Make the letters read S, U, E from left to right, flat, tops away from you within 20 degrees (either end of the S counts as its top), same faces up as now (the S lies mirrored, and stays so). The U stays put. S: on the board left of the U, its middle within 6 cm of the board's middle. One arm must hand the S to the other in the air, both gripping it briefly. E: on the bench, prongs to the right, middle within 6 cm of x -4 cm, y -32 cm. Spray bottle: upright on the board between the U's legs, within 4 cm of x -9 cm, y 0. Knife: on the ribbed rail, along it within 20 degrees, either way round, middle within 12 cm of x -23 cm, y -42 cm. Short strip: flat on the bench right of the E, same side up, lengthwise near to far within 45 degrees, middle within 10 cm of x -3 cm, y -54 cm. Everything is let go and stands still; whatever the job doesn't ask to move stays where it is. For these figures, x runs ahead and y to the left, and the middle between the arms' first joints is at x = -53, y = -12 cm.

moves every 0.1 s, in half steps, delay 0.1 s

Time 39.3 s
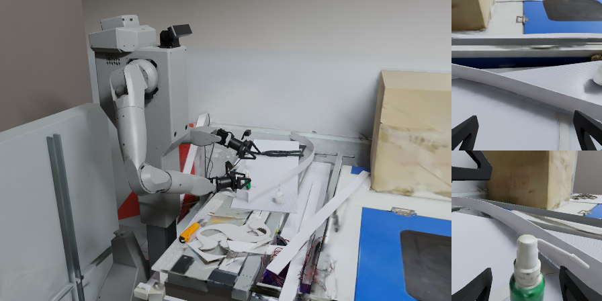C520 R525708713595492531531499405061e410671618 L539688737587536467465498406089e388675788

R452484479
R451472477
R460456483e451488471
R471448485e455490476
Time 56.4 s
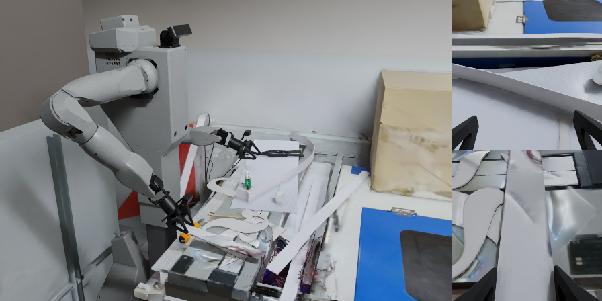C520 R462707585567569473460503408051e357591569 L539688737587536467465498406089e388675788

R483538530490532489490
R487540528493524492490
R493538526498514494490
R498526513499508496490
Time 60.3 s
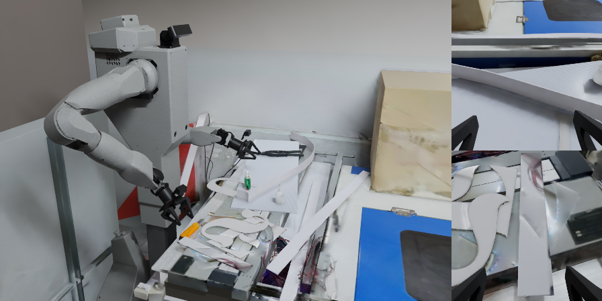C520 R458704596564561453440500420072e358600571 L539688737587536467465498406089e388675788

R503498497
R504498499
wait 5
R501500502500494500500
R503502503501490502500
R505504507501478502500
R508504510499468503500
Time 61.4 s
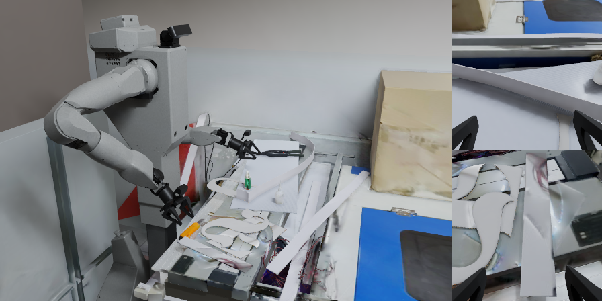C520 R459704597566562457445501417072e358599570 L539688737587536467465498406089e388675788

R507504508497462503500
R505508507499462504500
R505508507499462504500
R507508506498462505500
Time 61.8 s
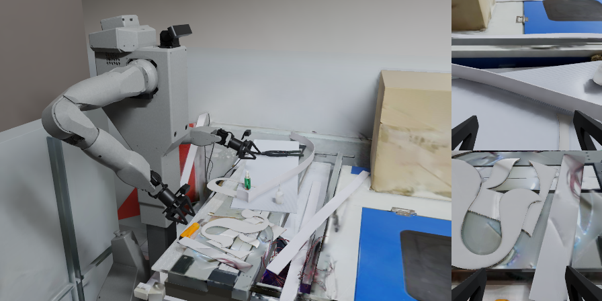C520 R462704600574563476469501405072e357595570 L539688737587536467465498406089e388675788

R507506508499462504500
R507506508499462504500
R508506505499460503500
R510506505499462503500
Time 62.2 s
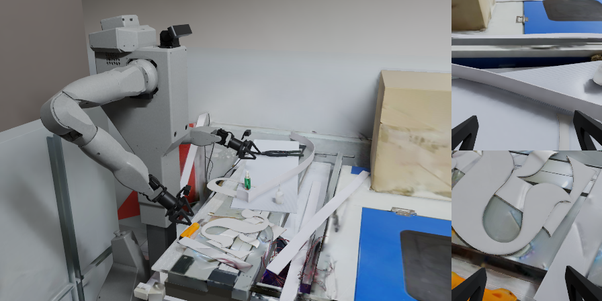C520 R463706604575566498497501400072e357591569 L539688737587536467465498406089e388675788

R510506505497462503500
R510506509499462504500
R510506509499462504500
R512506509499462503500
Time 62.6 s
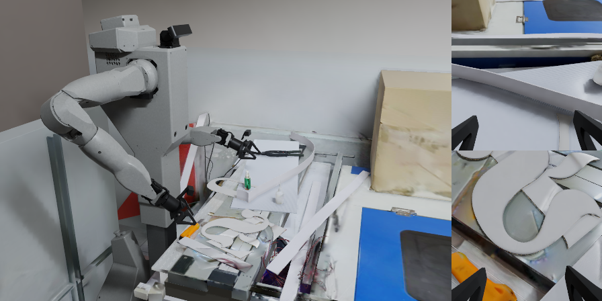C520 R465708606571567519525502403072e357591569 L539688737587536467465498406089e388675788

R512506509499462503496
R513508512501462502500
R514508514501460502500
R514510514499462504500
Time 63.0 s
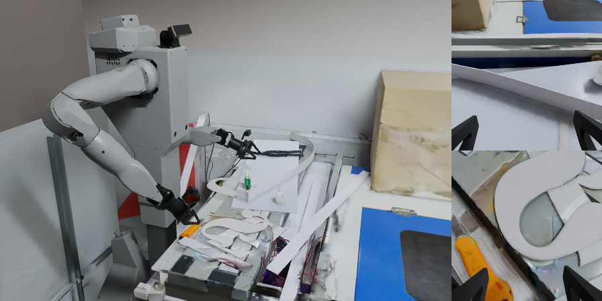C520 R466709608561569538551502414068e359593569 L539688737587536467465498406089e388675788

R514508514499462504500
R516508515501462502500
R519514517500472500500
R520518518500482500500
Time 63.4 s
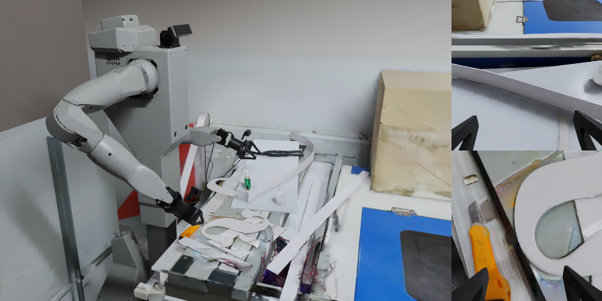C520 R468710611547571553572504430068e362599569 L539688737587536467465498406089e388675788

R512518521503488501500
R509516518503490501500
R509512514500494500500
R508512510
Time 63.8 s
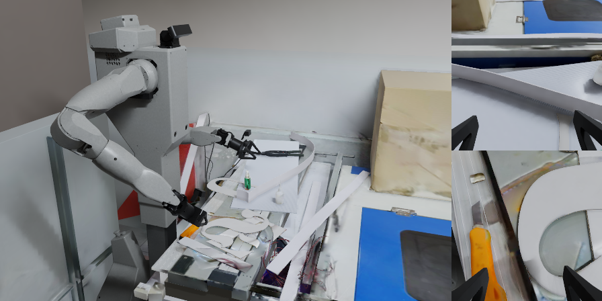C520 R471713614542570557577505436068e364605570 L539688737587536467465498406089e388675788

R506512511
R506514511
R505512509e498524507
R503508508e498518505
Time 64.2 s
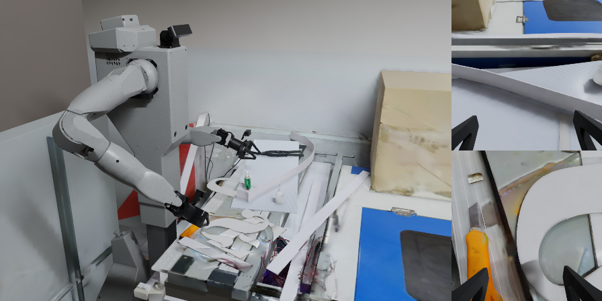C520 R473715615542570557577504437068e365608570 L539688737587536467465498406089e388675788

R492510507
R482516509
R488512507
R495506504
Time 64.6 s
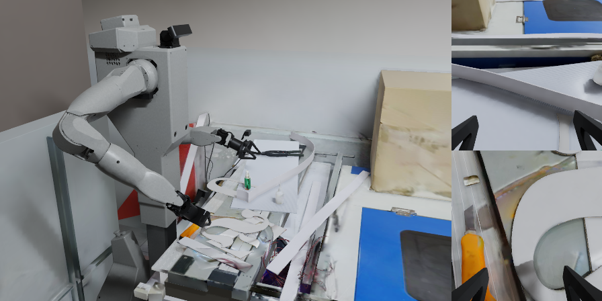C520 R474715615543570557577504436068e365610571 L539688737587536467465498406089e388675788

R494506502
R494504502
R496502501
hold
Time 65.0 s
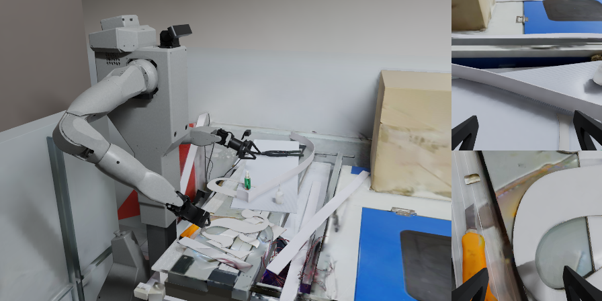C520 R473715616543570557577504437068e365610571 L539688737587536467465498406089e388675788

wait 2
R501504504500498500500
R505508507
R510516516502496499500
R515522522
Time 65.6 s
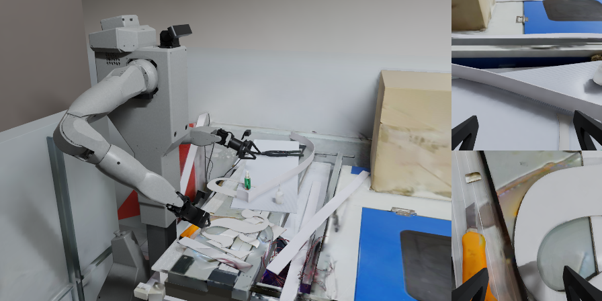C520 R473717616542571557578504438068e365611571 L539688737587536467465498406089e388675788

R515524522
R516520522500498500500
R513516512
R510514505
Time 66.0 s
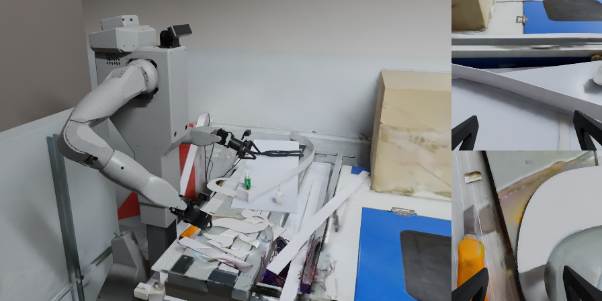C520 R475721621540570559579505439068e367617573 L539688737587536467465498406089e388675788

R505512502
R504512501
R504508501
R505506502
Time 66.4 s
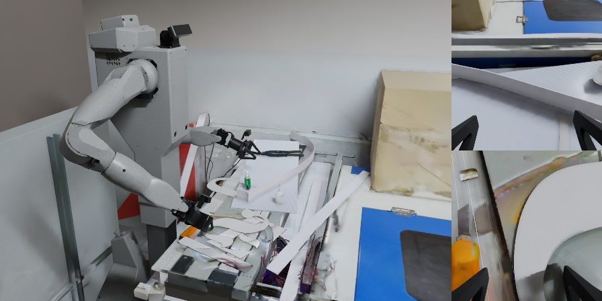C520 R476724621540570558579505439068e368619574 L539688737587536467465498406089e388675788

R503504503
R503504503
R503504503500500500460
R503504503500500500460
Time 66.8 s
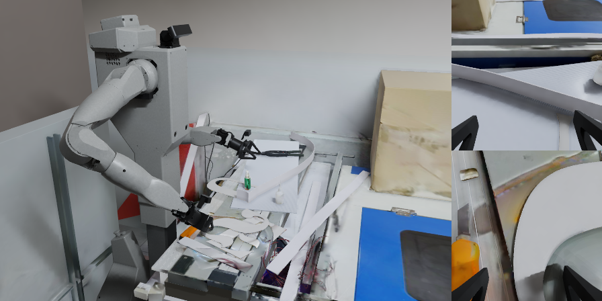C520 R476724621541570558579504439061e368620574 L539688737587536467465498406089e388675788

R498502505502498499460
R497502503500500500467
R500502500500500500473
R500502500500500500473
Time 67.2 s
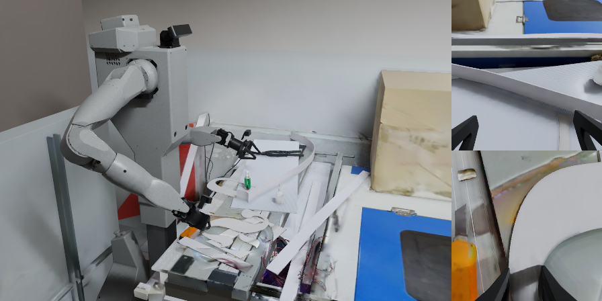C520 R477724621540570559580505440028e369620574 L539688737587536467465498406089e388675788

R500500500500500500473
R501490502
R500482500
R498468494
R501452497
R503452490
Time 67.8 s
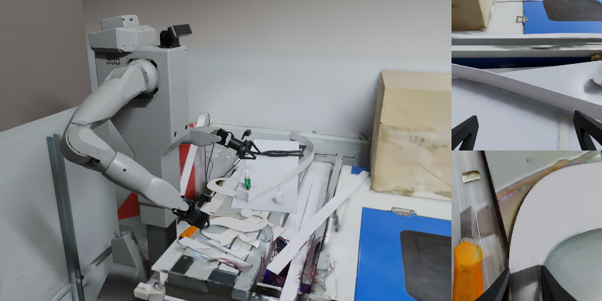C520 R475722622539571559580506440028e368619573 L539688737587536467465498406089e388675788

R508460486
R509474490
R508484493
R509488495
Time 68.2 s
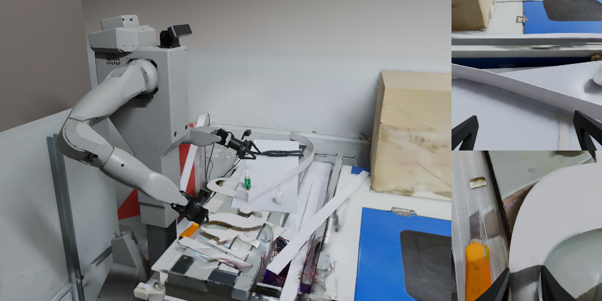C520 R475718622539571558580506440028e367615572 L539688737587536467465498406089e388675788

R508488493
R508488493
R508488493
R507490495
R505494496
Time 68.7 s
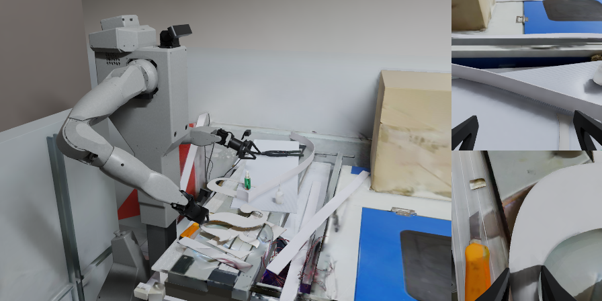C520 R475717621539571558580506440028e367614572 L539688737587536467465498406089e388675788

hold
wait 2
R503492503 L502498495503506501500
R505486507 L503496490503510501500
R504478511500498500490 L507492478505522502500
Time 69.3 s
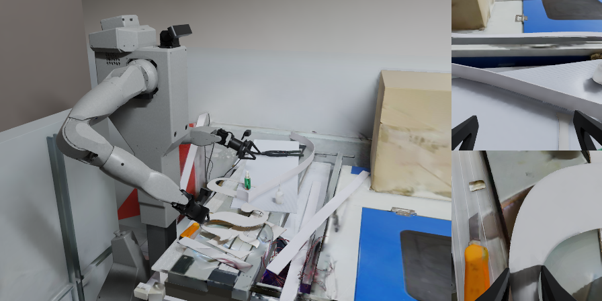C520 R476716622540571559580505440028e367614572 L539688736586537466464499407089e389676789

R504476511500496500490 L510488469507530502500
R505466515498494501490 L514482467510536503500
R507458519 L513482465511538502500
R510452526499494498490 L512482464511540502494
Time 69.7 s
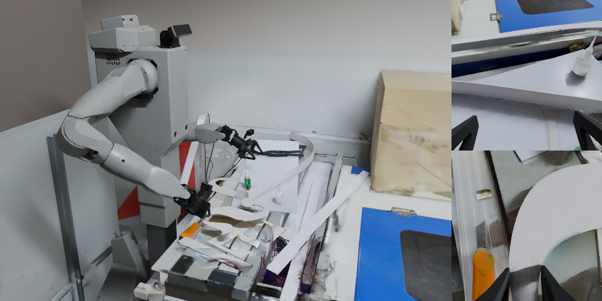C520 R477710624538571559581506442028e367612571 L540686730576541450445501416089e399677799

R510454528500492500490 L515484465510538503494
R509456531498490501490 L515484467510538503494
R512454534497490499490 L515484467511538502500
R514458539497490499490 L515484467511538502500
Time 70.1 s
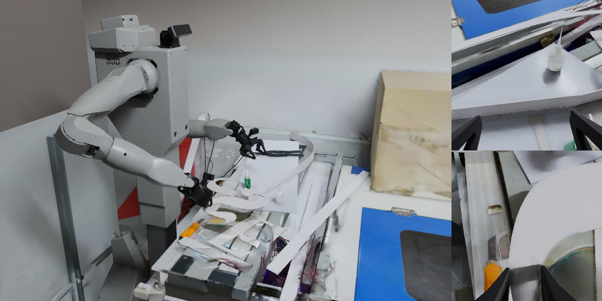C520 R478701630535571561584506446028e368610570 L542683722559547434424504435081e417676812

R516466543498488501490 L516482469511538502500
R516472550498486501490 L516482469511538502495
R521474556499486498490 L518482468511536502495
R523474562499486498490 L521482469511536500495
